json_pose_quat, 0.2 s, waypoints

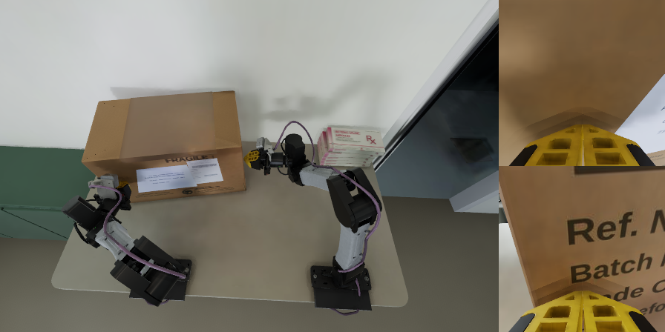R 366 31 188, 5 99 -11, 100 -5 -1, 0. L 245 452 180, 95 -4 -30, -3 -100 5, 0. Camera -128 6 938, 53 2 -85, 4 -100 1
{"right": {"position": [0.366, 0.031, 0.188], "rotation": [0.461, -0.542, -0.513, -0.480], "gripper": 0.000}, "left": {"position": [0.245, 0.452, 0.180], "rotation": [0.026, 0.805, 0.003, 0.592], "gripper": 0.000}}

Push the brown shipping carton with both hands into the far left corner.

{"right": {"position": [0.349, 0.085, 0.196], "rotation": [0.456, -0.525, -0.516, -0.500]}, "left": {"position": [0.265, 0.502, 0.194], "rotation": [-0.044, 0.802, -0.004, 0.596]}}
